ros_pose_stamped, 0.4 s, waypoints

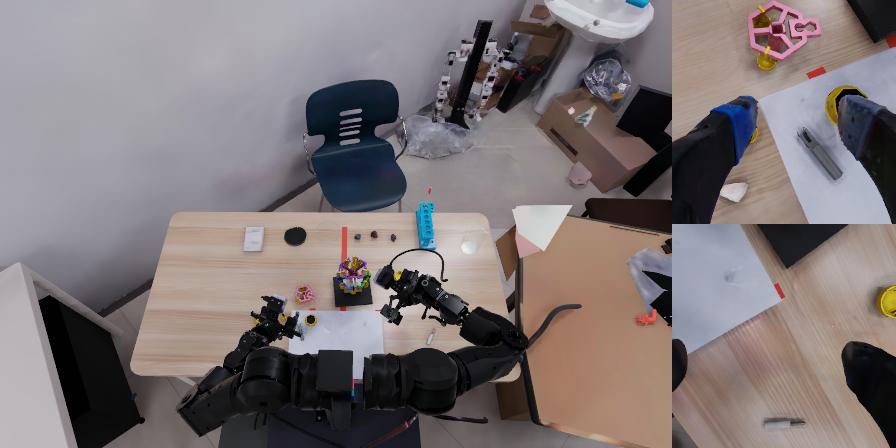R 277 -125 170, 24 33 -91, 86 -51 4, 79. L 261 174 101, 68 -36 -64, -40 -91 9, 45. Camera -139 9 1249, 53 2 -85, 1 -100 -2
right_pose: {position: {x: 0.2772, y: -0.1253, z: 0.1696}, orientation: {x: -0.847, y: -0.489, z: -0.189, w: 0.086}}
right_gripper: {position: 0.0794}
left_pose: {position: {x: 0.2612, y: 0.1736, z: 0.1010}, orientation: {x: 0.890, y: -0.165, z: 0.406, w: 0.125}}
left_gripper: {position: 0.0446}

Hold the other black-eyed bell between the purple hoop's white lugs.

right_pose: {position: {x: 0.2764, y: -0.1264, z: 0.1689}, orientation: {x: -0.848, y: -0.488, z: -0.189, w: 0.085}}
right_gripper: {position: 0.0799}
left_pose: {position: {x: 0.2492, y: 0.2098, z: 0.0667}, orientation: {x: 0.956, y: -0.141, z: 0.255, w: 0.040}}
left_gripper: {position: 0.0436}
